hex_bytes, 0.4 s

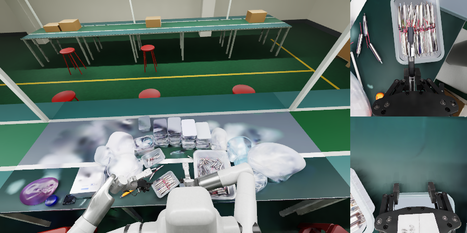R 42 1141 438, -8 84 54, 99 0 14, 50. L -208 1018 354, 47 83 29, 52 0 -85, 10. Camera 1161, -2 72 69, 100 3 0

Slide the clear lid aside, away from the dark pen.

6B57D873384D7D27924A2800800800800800800FFF
